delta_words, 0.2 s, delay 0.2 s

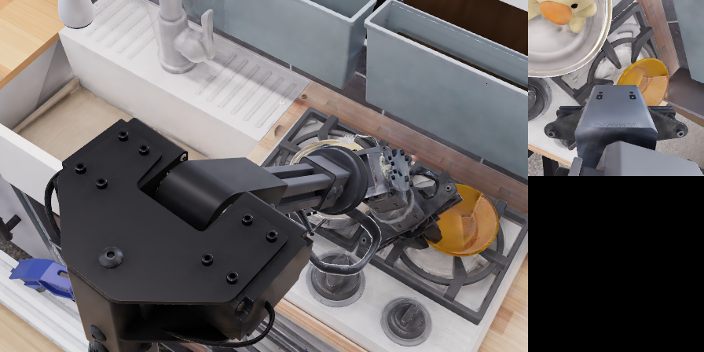R 154 556 311, 48 86 18, 80 -51 31, 6. Camera 602, 0 83 56, 100 0 0

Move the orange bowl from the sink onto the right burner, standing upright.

R left 1 tipaway 0 open 15
